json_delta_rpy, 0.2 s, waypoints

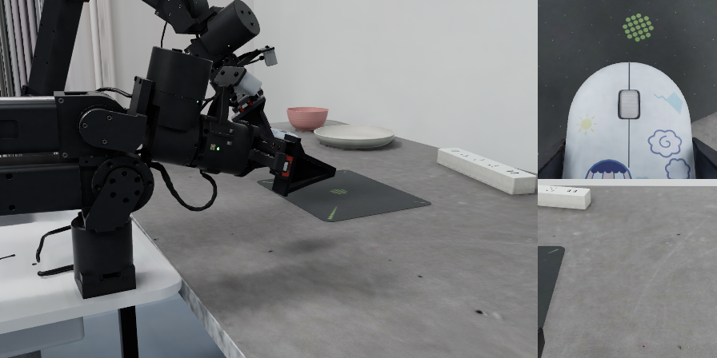R 235 -325 117, 96 -9 -26, -8 -100 4, 89. L 326 -61 101, 52 -25 -82, -43 -90 0, 59. Camera -105 -855 273, 46 85 -27, 88 -48 0

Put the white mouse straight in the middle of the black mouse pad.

{"left": {"position": {"x": 27.7, "y": -14.7, "z": -1.8}, "rotation": {"roll": -0.1, "pitch": -1.7, "yaw": 11.5}, "grip": 0.20}}
